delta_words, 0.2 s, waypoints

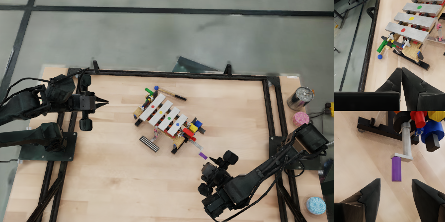R 176 969 231, -30 66 69, 58 -44 68, 31. L -204 825 412, 75 58 32, 2 46 -89, 0. Camera 1070, 2 91 42, 100 -2 0

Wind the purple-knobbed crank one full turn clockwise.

R right 5 down 2 near 4 tipaway 4 ccw 4 tipright 1 close 1 L right 0
